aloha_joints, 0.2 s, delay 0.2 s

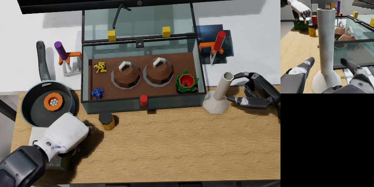R joints -30 -44 32 31 39 -18 20, 496 -234 96, 8 98 -18, 100 -8 0, 46, tips 17 87 173, 17 148 187, 0 93 117, -19 97 120, -36 103 117. L joints -19 45 -23 -25 47 -4 -41, 374 176 52, 8 -18 -98, 78 -60 17, 32, tips -3 93 164, -3 144 176, 10 97 112, 24 100 112, 41 104 109. Camera 148 -4 874, 40 2 -91, -2 -100 -4
[-0.328, 0.777, -0.406, -0.443, 0.829, -0.068, -0.721, 0.33, -0.003, 0.093, 0.164, -0.003, 0.144, 0.176, 0.010, 0.097, 0.112, 0.024, 0.100, 0.112, 0.041, 0.104, 0.109, -0.522, -0.765, 0.566, 0.540, 0.682, -0.307, 0.356, 0.47, 0.017, 0.087, 0.173, 0.017, 0.148, 0.187, 0.000, 0.093, 0.117, -0.019, 0.097, 0.120, -0.036, 0.103, 0.117]

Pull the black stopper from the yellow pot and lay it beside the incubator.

[-0.550, 0.732, -0.456, -0.523, 0.824, 0.005, -0.988, 0.63, -0.005, 0.085, 0.166, -0.004, 0.153, 0.177, 0.010, 0.097, 0.112, 0.024, 0.100, 0.112, 0.041, 0.104, 0.109, -0.522, -0.765, 0.566, 0.540, 0.682, -0.307, 0.356, 0.54, 0.017, 0.087, 0.173, 0.017, 0.147, 0.187, 0.000, 0.093, 0.117, -0.019, 0.097, 0.120, -0.036, 0.103, 0.117]
